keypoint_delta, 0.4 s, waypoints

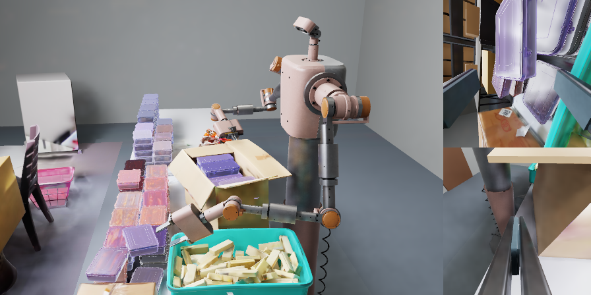R 82 770 2160, 39 47 -79, -90 1 -44, 0. L -202 853 1392, -85 52 10, 53 82 20, 77. Camera 1029, 0 34 94, 100 0 0

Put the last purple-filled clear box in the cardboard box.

R500500500500500500500500500 L479522501503504502497498499
